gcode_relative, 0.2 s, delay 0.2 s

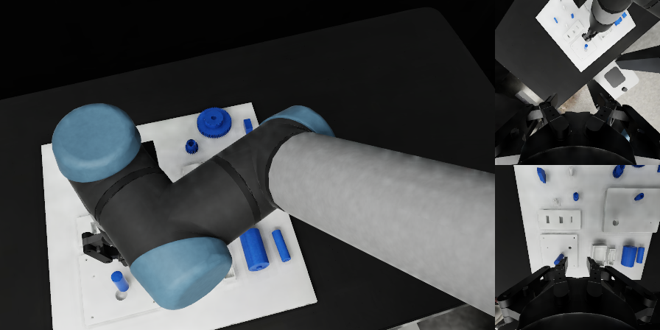R 426 61 93, 0 0 -100, -4 -100 0, 41. L 326 249 324, 1 1 -100, -69 -73 -2, 85. Camera 149 6 757, 48 -16 -86, -30 -95 1

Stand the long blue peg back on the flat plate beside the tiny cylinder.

T1 G91 G1 X0.0 Y-0.7 Z0.0
T2 G91 G1 X0.0 Y0.0 Z0.0 A0.0 B0.0 C0.0 S85.0
